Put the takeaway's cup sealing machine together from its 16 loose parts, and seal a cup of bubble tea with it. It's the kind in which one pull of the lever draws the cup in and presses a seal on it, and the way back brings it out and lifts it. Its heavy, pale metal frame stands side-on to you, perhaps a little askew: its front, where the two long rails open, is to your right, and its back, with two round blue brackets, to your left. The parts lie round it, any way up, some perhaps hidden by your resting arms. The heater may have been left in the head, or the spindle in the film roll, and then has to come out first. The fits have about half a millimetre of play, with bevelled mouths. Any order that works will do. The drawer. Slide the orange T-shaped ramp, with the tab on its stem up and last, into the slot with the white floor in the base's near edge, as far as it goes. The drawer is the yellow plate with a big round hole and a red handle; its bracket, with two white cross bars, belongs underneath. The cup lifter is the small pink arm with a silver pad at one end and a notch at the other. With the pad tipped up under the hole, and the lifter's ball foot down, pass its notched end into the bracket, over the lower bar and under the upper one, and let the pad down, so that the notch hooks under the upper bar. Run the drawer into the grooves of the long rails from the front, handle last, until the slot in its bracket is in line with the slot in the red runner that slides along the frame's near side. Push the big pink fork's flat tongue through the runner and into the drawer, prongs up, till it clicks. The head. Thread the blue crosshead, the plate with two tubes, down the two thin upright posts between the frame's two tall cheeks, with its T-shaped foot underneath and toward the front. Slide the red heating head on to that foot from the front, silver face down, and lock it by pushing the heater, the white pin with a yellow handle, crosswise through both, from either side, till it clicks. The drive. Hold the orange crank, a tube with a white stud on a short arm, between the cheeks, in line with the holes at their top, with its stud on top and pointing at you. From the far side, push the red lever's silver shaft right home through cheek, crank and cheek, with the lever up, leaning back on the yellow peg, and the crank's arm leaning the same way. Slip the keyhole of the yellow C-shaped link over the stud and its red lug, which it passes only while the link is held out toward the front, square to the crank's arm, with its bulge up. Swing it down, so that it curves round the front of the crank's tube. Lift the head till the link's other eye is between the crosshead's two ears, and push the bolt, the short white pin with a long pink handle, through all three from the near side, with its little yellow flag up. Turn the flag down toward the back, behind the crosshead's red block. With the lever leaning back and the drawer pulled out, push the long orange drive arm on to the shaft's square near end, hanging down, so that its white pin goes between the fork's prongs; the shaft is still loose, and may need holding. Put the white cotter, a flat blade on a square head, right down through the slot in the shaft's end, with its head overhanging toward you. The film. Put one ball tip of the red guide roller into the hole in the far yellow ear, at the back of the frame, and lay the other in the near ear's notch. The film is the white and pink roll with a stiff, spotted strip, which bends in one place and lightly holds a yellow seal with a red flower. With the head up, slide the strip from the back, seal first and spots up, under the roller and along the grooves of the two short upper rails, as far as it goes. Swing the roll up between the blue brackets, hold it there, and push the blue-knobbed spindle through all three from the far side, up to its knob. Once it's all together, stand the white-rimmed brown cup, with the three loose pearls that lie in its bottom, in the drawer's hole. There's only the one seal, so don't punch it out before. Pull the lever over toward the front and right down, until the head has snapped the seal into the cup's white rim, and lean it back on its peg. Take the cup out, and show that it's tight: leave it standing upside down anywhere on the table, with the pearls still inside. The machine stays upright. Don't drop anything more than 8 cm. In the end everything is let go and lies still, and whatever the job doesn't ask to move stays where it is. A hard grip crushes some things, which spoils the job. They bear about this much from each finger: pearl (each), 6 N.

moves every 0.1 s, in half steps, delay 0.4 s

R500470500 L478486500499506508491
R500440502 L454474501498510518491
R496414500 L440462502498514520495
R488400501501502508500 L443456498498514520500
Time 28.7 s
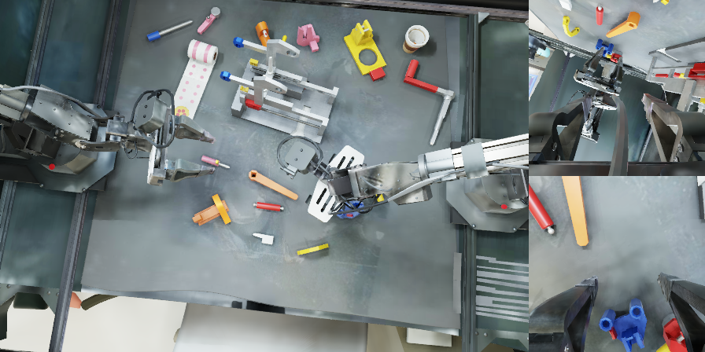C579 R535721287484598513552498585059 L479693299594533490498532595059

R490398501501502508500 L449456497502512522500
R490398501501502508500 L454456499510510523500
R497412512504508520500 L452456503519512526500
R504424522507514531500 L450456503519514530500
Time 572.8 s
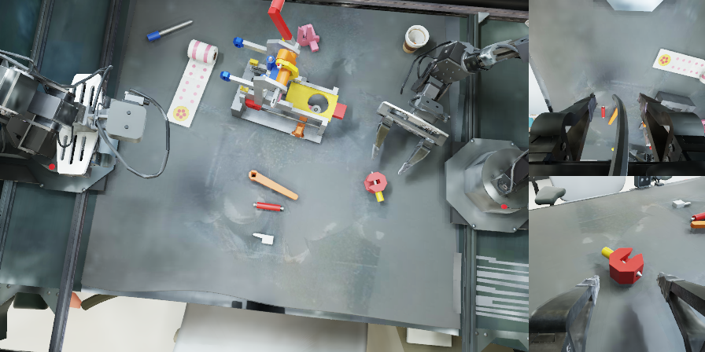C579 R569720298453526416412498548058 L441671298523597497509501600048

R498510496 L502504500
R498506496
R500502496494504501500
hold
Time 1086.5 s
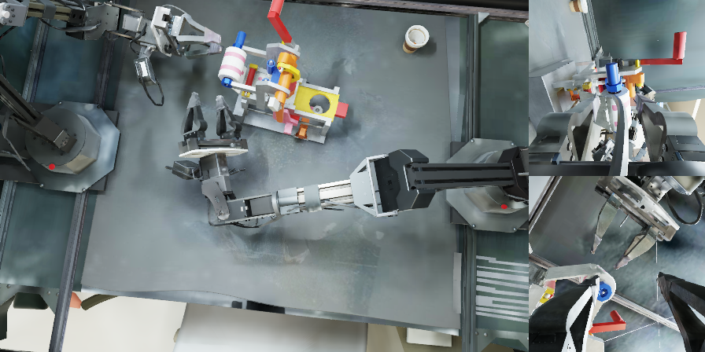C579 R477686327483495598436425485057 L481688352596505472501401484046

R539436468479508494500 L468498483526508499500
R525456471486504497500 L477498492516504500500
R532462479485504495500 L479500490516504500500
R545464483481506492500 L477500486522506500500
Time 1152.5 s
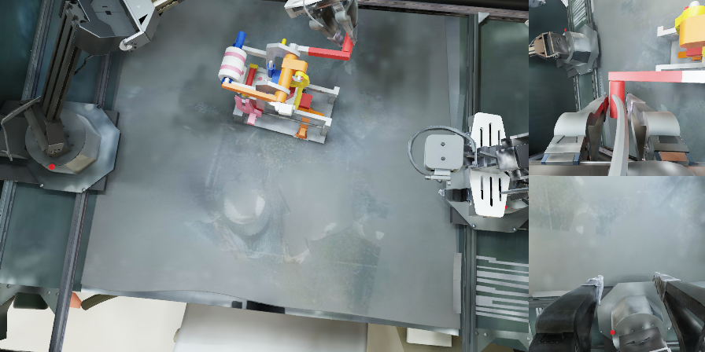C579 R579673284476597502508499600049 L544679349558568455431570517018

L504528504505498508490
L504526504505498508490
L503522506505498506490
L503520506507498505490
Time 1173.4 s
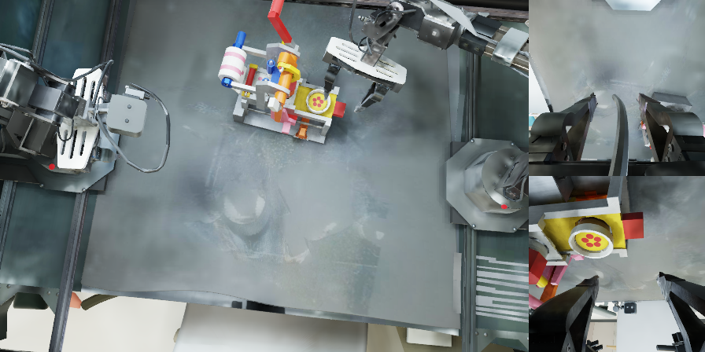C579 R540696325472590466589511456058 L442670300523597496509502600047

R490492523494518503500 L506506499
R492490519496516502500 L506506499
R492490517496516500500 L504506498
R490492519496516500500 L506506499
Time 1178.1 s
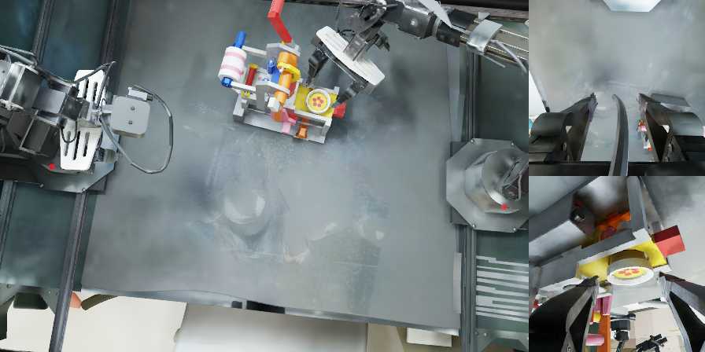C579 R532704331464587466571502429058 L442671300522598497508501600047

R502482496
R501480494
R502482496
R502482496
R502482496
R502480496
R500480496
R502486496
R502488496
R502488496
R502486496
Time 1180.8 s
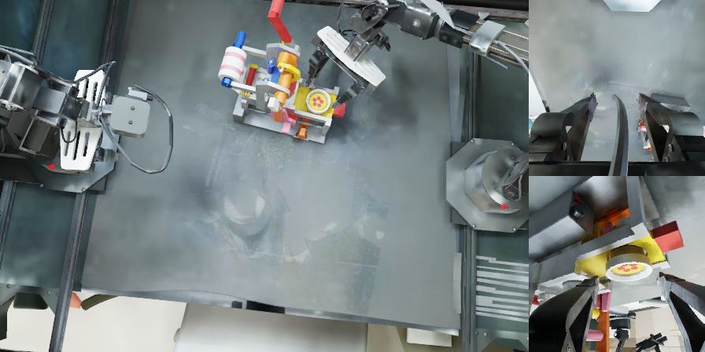C579 R532702331463587467570503429058 L442671300522598497508501600047

R504488502
R504488500
R504488500
R502488500
R502488500
R504488502
R504488500
R504488502
R504490500
R504488500
R504488500
R504488500
R502488502
R502492500
R502496498
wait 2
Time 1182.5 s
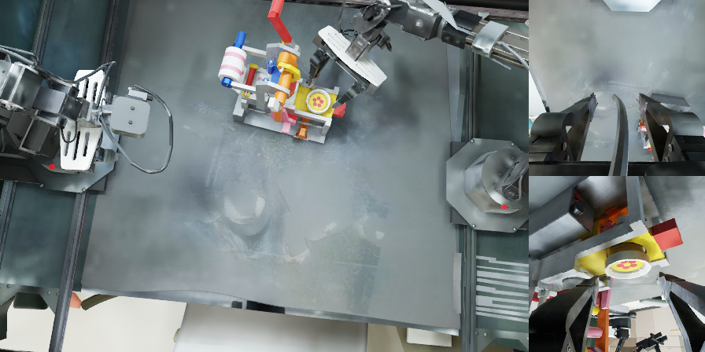C579 R532701331462586467570504429058 L442671300522598497508501600047

hold
hold
hold
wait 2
R498504500
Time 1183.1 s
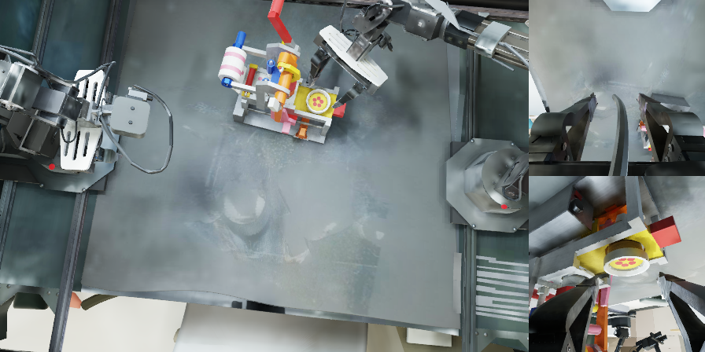C579 R533701331462586467570504429058 L442671300522598497508501600047

R496510500
R494512497
R496516496
R495520494498498498500
R495522494
R495526492
R493526491
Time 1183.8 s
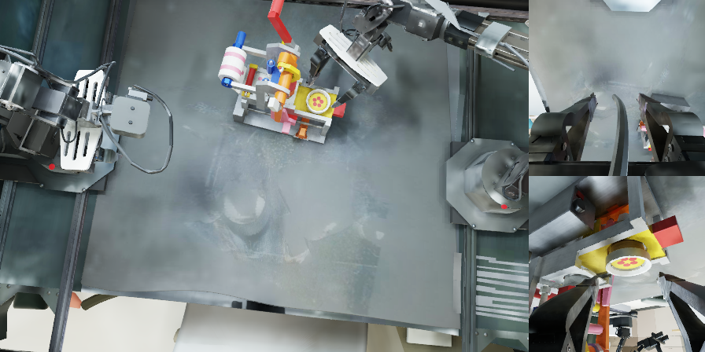C579 R532701331460586468569505428058 L442671300522598497508501600047

R493524491
R493524491
R493526489
R495526490498496496500
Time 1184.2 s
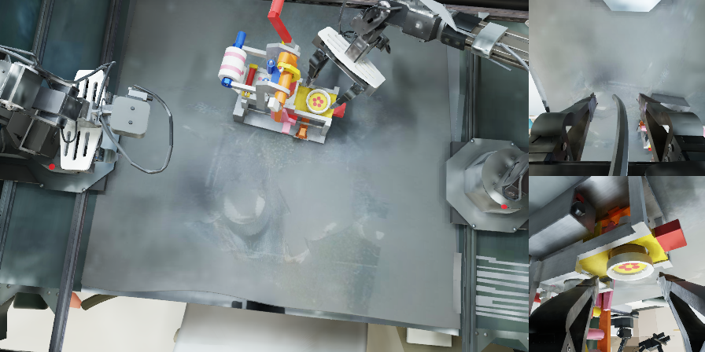C579 R531703331461586468569505428058 L442671300522598497508501600047

R495520490
R497516494
R498512496
R498510496
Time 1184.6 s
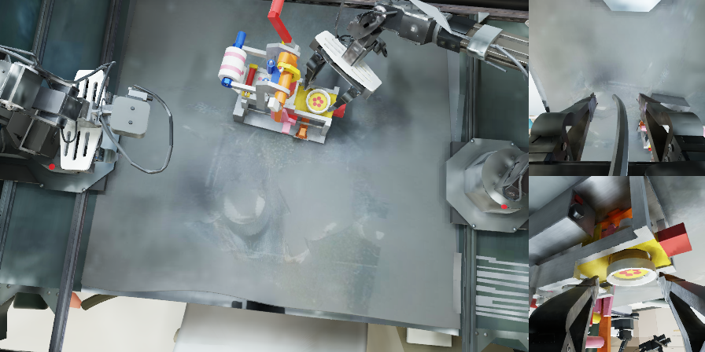C579 R531705330461586468569504428058 L442671300522598497508501600047

R498510496
R498506498
hold
hold
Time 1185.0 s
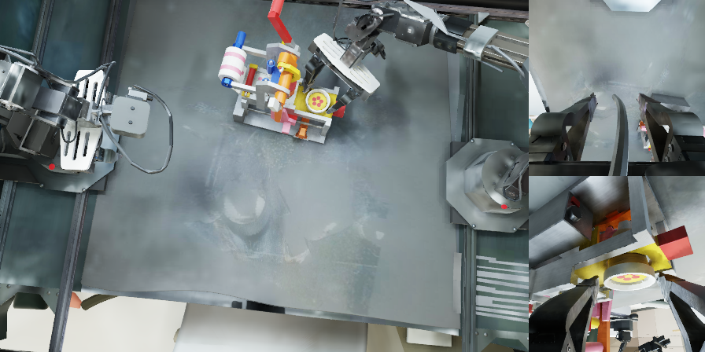C579 R530707330462586467569503428058 L442671300522598497508501600047

hold
hold
hold
hold
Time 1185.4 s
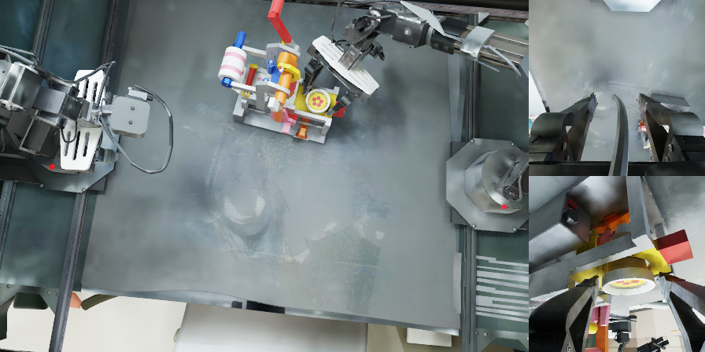C579 R530708329463587467570503429058 L442671300522598497508501600047

R500500500500500500460
R500500500500500500460
R500500502500500500460
R500498500500500500460
R502500500500500500460
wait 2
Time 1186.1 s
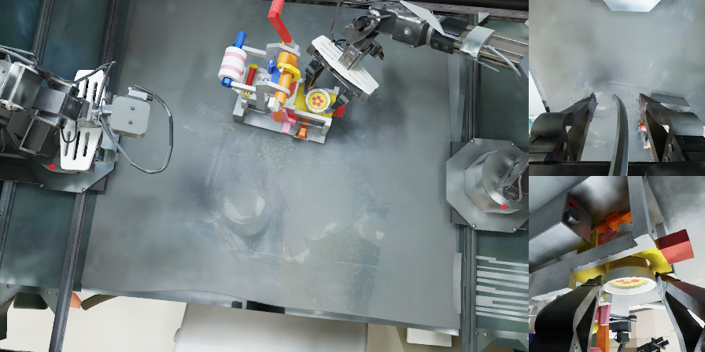C579 R530708329463587467570503429050 L442671300522598497508501600047

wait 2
R500486500 L526484497494500503494
R500472500 L550468493486498503494
R498462500 L566454493480494504500
R498452504 L572452493476494504500
R498448502 L573454491477496506500
R498448502 L573452489476496504500
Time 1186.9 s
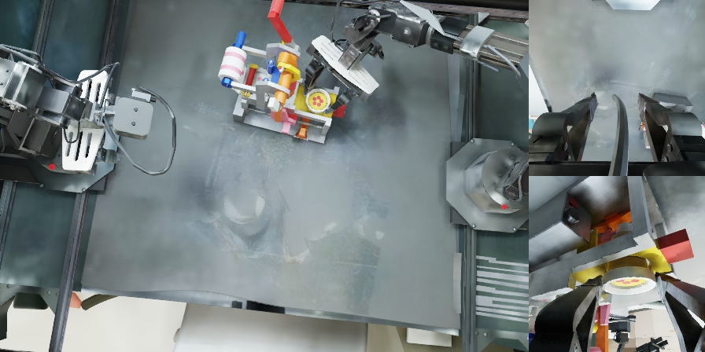C579 R530707329464587466571502429050 L446669299520598494509505600043

R506452497508500501490 L573454489476496504510
R513454493516498498490 L575456488476496504510
R517454486520496498490 L575458488476496504506
R524464479524494496490 L575460488476496502500
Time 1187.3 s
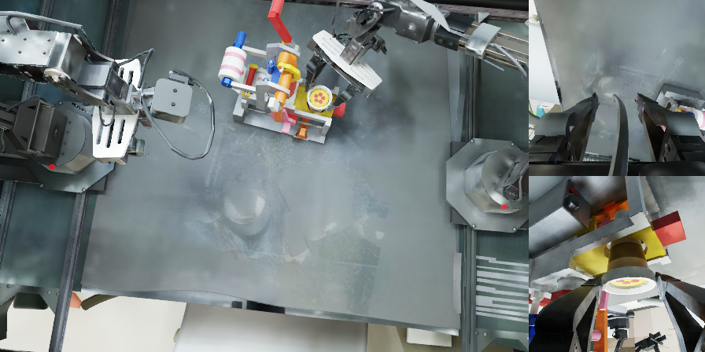C579 R531701329464587465571502430050 L459662297516597481504518598042

R532472475525492491490 L577462488476496502500
R534476475527492491490 L577464488474496503500
R534478475529492491490 L577466488474496503500
R532480479529492493490 L577468488474496503500
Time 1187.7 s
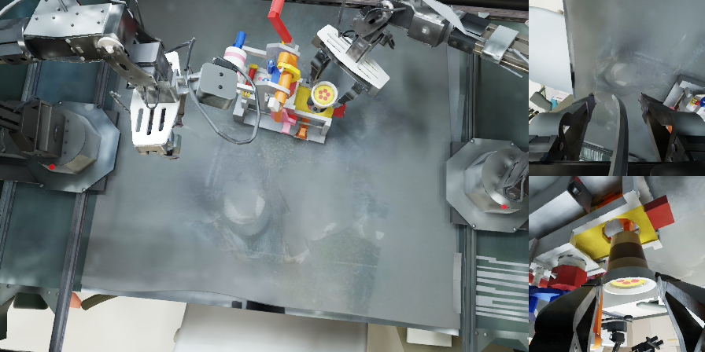C579 R533694327466590474573508432050 L472656295513594468500532595051

R532482479529492491490 L577470488474496503500
R530482479529492491490 L577472488472496503500
R526484479529492491490 L577474488472496503500
R526484479529492491490 L577474488472496503500
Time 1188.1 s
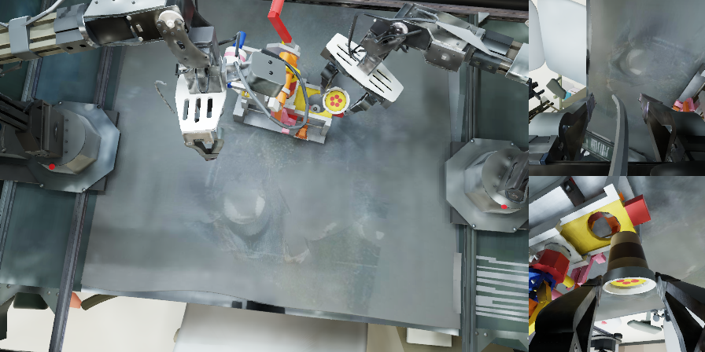C579 R538690322472595487577514438050 L487653293510589455496546589051

R528482477535492488490 L547476491482498500500
R527480473541490486490 L516478498492500497500
R525478469543486486490 L498476498497500494500
R523478472545486485490 L494476499499500494500
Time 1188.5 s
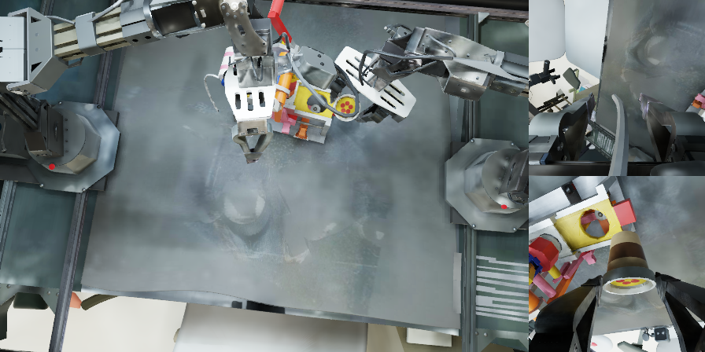C579 R542687317477597503581521445050 L502652291507581442490559580051

R522480476545486485490 L494476499499500494500
R518478478547488485490 L494476499499500492500
R514480478545488485490 L494478499499500494500
R508478479547488485490 L492478499499500494500
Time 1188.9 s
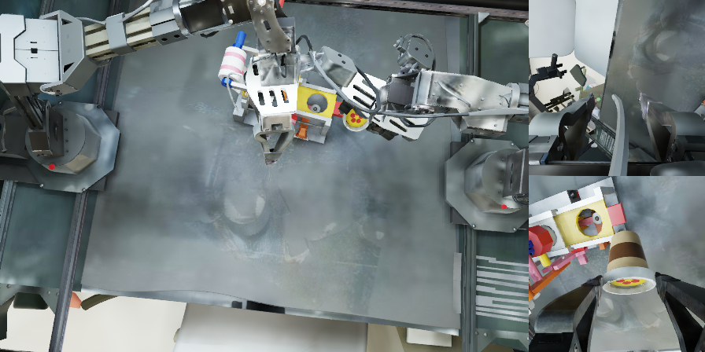C579 R546683311483595525586526456050 L505652291506579439489561578051

R502482480547488483490 L492478499499500494500
R498482478547488483490 L492480499
R490478479547488485490 L494478499499502494500
R486476479547488487490 L494478499499502494500
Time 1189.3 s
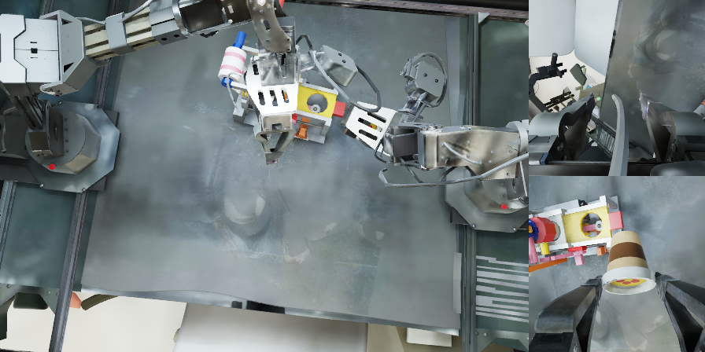C579 R549679305488587547591529470050 L505652291507579439489561578051

R482476480547488487490 L492478499499500494500
R480476478547488487490 L492480499499500494500
R474476479545488489490 L492478499497500494500
R470476479547488489490 L492478499497500494500
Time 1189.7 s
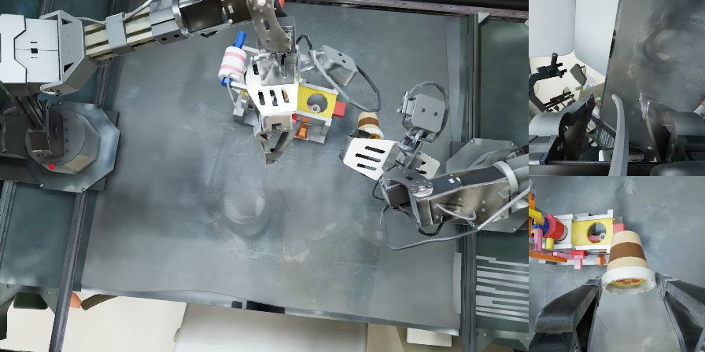C579 R548677301491573568596525485050 L505652291506579439489561578051

R466476479547488489490 L492480499
R464478480547488489490 L492480501
R460478478545488489490 L490480499
R456478478547488489490 L490480499
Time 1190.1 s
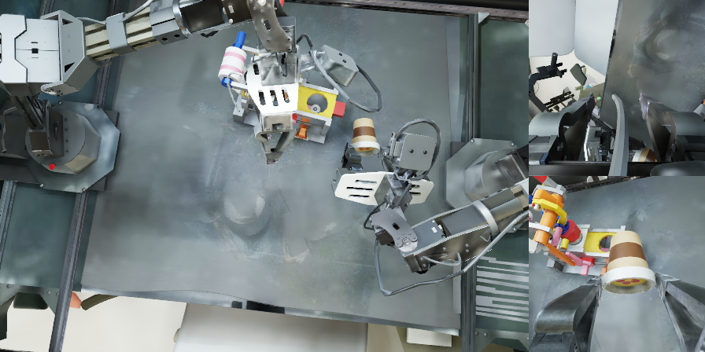C579 R545674296490554584598520499050 L505652291507579439489561578051

R451476477547488489490 L490480501
R449478477547488489490 L490480499
R446476479545486489490 L490480501
R443478478545486489490 L490480499
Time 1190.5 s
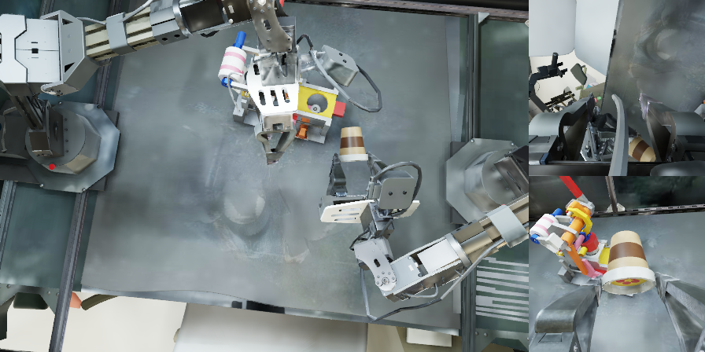C579 R538672292487531594599510511050 L505652291507579439489561578051

R439480478545486489490 L490478501
R435478476545486491490 L490478501
R436480478543488492490 L490478499
R442482482538490494490 L490480501
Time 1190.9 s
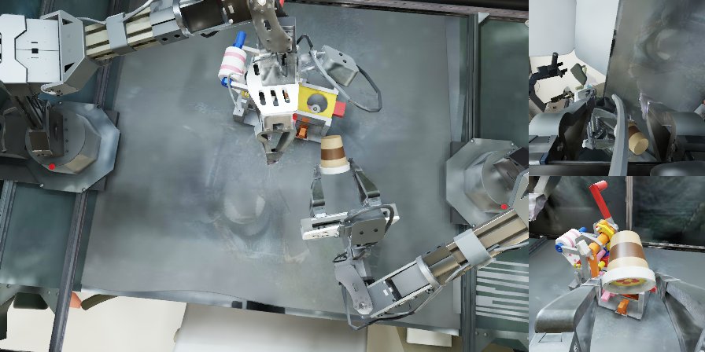C579 R530669289480507598598497520050 L505652291507579439489561578051

R451482489532492497490 L490478499
R459484496524494498490 L490480501
R466486499520496500490 L490480501
R474486503516498500490 L490478499
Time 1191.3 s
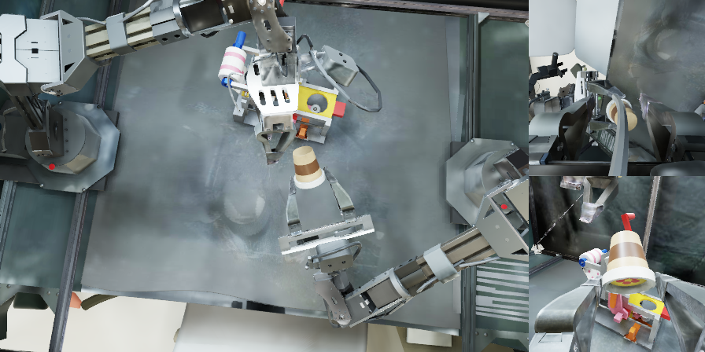C579 R519668284471485595595483526050 L505652291507579439489561578051

R478488502514498501490 L490478501
R482488506510498501490 L490478501
R482488506510498501490 L490480501
R482488506510498501490 L490480499
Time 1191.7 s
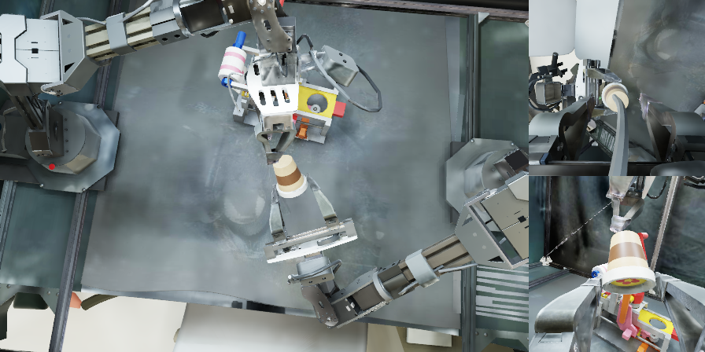C579 R513667282467475591593477527050 L505652291507579439489561578051

R482488506510498501490 L490478501
R486490505508498503490 L490478501
R491488507504500504490 L490478501
R495490509 L490480501
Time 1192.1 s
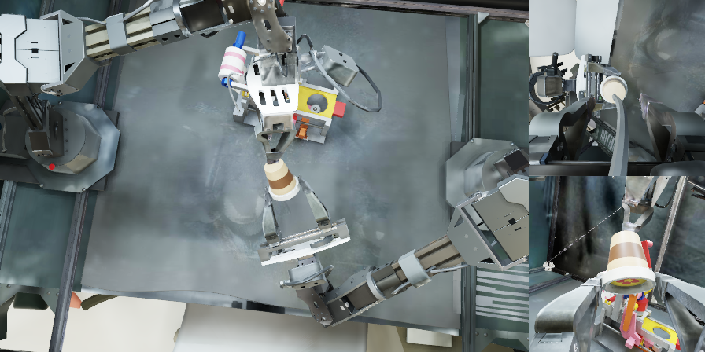C579 R510667281465470589592474528050 L505652291507579439489561578051

R497490510 L490478499
R499490510 L490478501
R499490510 L490478501
R499490510 L490480501
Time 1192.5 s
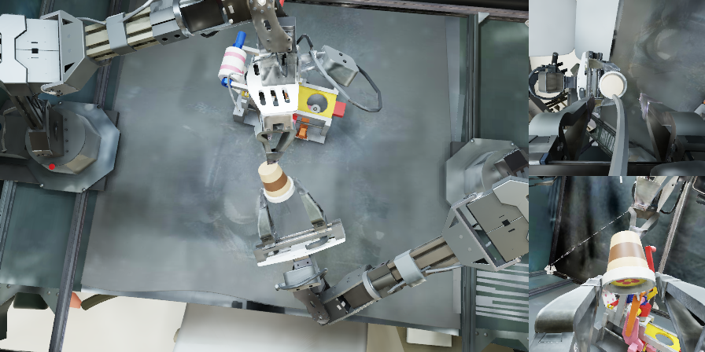C579 R508666280464468588592473528050 L505652291507579439489561578051

R499490508 L490480501
R499490510 L490478501
R499490508 L490480499
R497490510 L490478501
R499490508 L490478501
R499490510 L490480501
R499490510 L490478501
R499490510 L490480501
R499492510 L490480501
R499490510 L490478501
R499490510 L490478501
R499490510 L490480501
R499490510 L490480501
R499490510 L490480501
R499492508 L490480501
R501494506 L490480501
R500494504 L490478499
L490480501
R502496500 L492482499
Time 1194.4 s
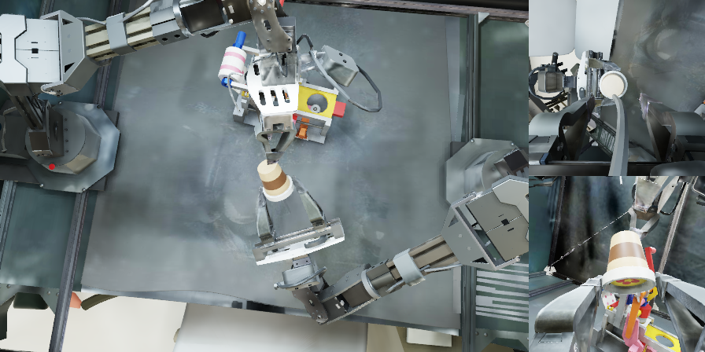C579 R508666281464467588592473527050 L505652291507579439489561578051

R502496500 L494486501
L492486499
L492490497
L491494491501502494500
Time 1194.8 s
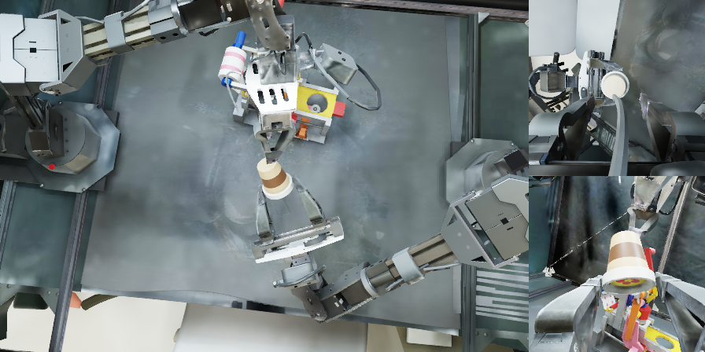C579 R508666282465467588592473527050 L505651291507578438489562578051

L491494489501502494500
L490494485503502494500
L490496481501502494500
L490496481501502494500
L490496481
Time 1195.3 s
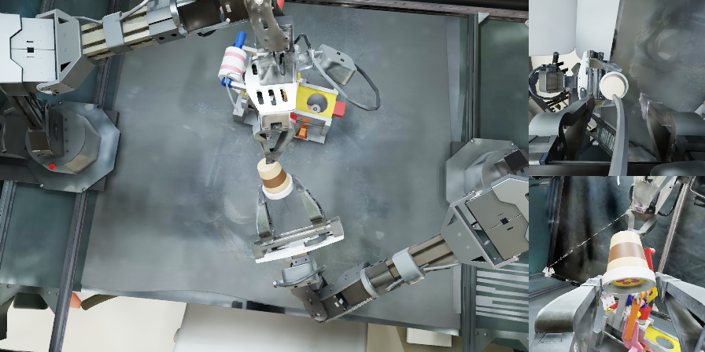C579 R508666282465467588592473527050 L505652291508579439489562578051

L490496481501502494500
L490496483501502494500
L491492487
L493490489
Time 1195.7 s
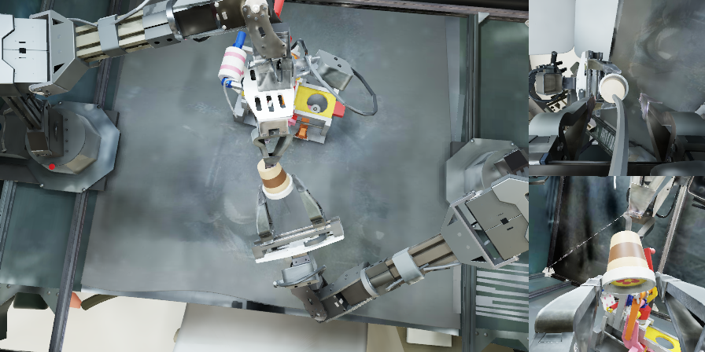C579 R508666282465467588592473527050 L505654289509579439489561578051

L493486491
L491488491
L491488493
L491488491
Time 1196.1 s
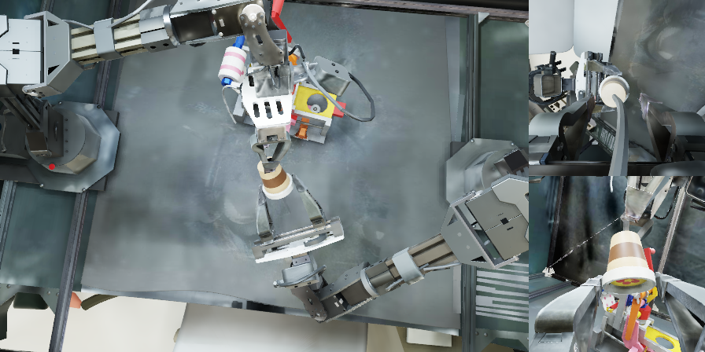C579 R508666282465467588592473527050 L504655288510579440490561578051

L491486491
L491486491
L491486493
L493488491
L493486491
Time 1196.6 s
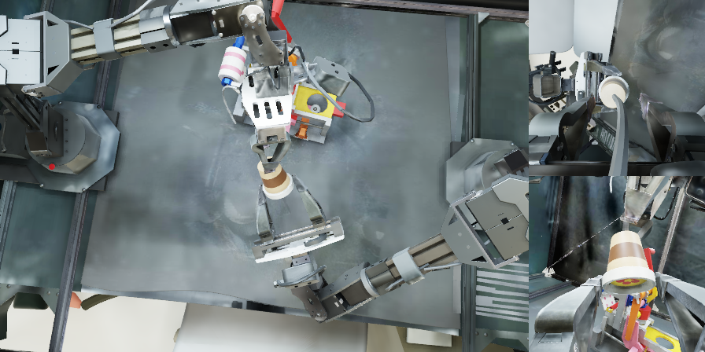C579 R508665282465467588593473527050 L504655288510579440489561578051

L493490493
L495492494
L496492496
L495492494
L496494496
L495490494
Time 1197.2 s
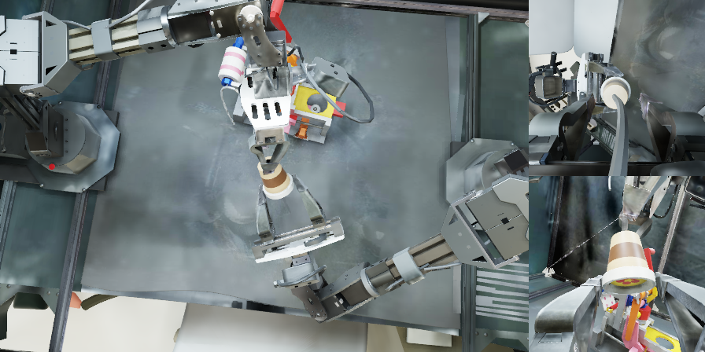C579 R508665282465467588593473527050 L504654287510579440490561579051

L496492496
L496492496
L495490494
L496494496
L495492494
L495490494
L496494496
L496492496
L497496492
L497502488
L497502490
L499504488
L499504488
L497502488
L497502488
L497504488502502500500
L499502488
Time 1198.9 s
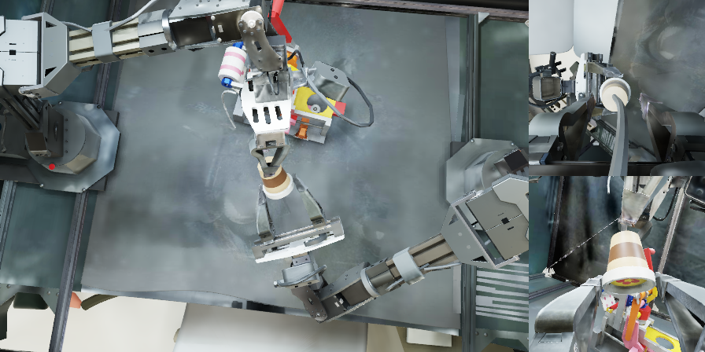C579 R508665282465467588593473527050 L504656286511579440490561579051

L499504488
L501508488
L501508490
L499504492
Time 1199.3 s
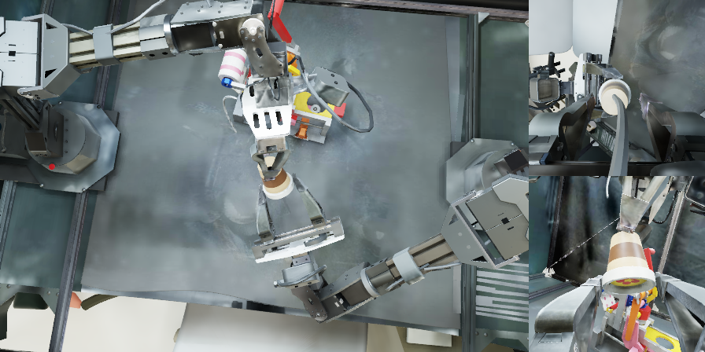C579 R508665282465467588593473527050 L504657285510579440491561579051

L497502494
L497502494
L500500496
L498498496
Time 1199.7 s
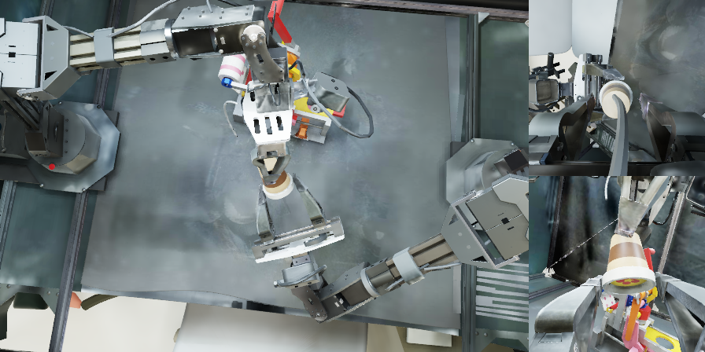C579 R508665282465467588593473527050 L505658284510580440491561579051

L498498496
L497500494
L497498494
L498498496
L497498494
L497498494
L498498496
L498498496
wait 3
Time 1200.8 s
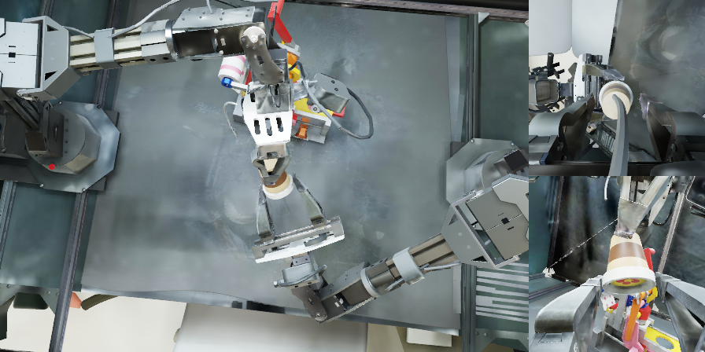C579 R508665282465467588593473527050 L505659284510580440491561579051

hold
L500498500500500500460
L500498500500500498460
L500500500500500500462
L500500500500500500465
L500498500500500500465
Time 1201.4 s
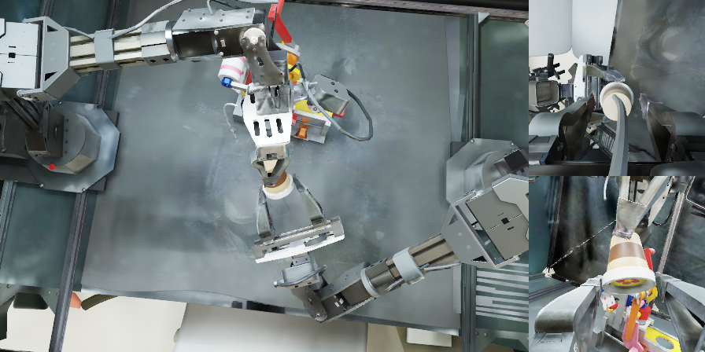C579 R508665282465467588593473527050 L505659283510580440491561579038

L500498500500502500465
hold
hold
hold
